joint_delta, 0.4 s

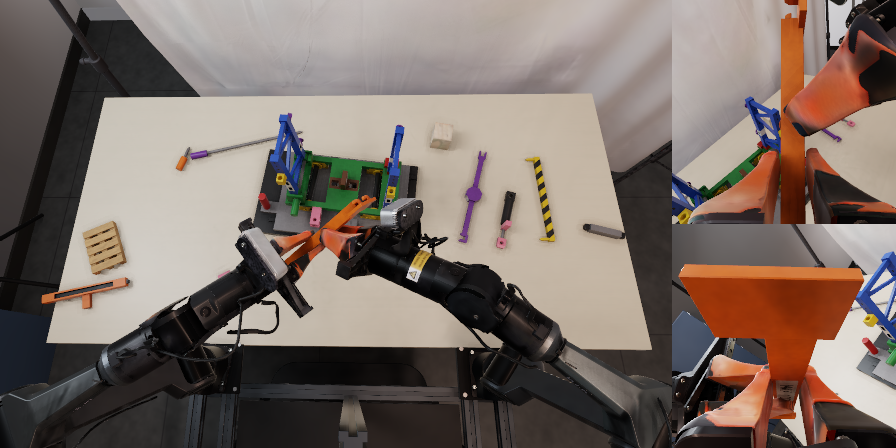R joints 54 63 -59 28 18 19, 192 22 395, 46 85 -27, 52 -50 -69, 20. L joints -50 52 -51 17 26 -10, 181 56 375, 61 -72 -33, -79 -59 -17, 16. Camera 2 -3 980, 33 3 -94, 2 -100 -3

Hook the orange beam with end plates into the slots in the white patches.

R500500500492500505512 L501498503501499499484
